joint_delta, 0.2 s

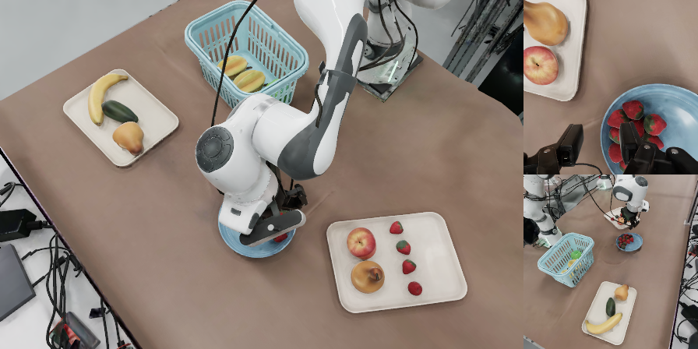R joints 9 32 6 -94 12 111 -56, 580 210 119, -29 21 -93, 86 -38 -35, 39. Camera 839 410 966, -31 -34 -89, -74 67 0

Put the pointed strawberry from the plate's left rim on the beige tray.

R477594509628512430452501
